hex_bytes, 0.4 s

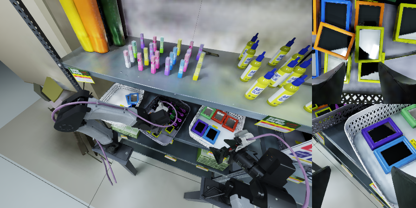R 297 549 191, -37 34 86, 92 0 40, 87. L 1 658 335, 29 81 52, 85 3 -52, 45. Camera 700, 0 79 62, 100 0 0

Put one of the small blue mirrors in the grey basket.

7FE8097FB800800800015B775DA8EE6DA98482AEF3
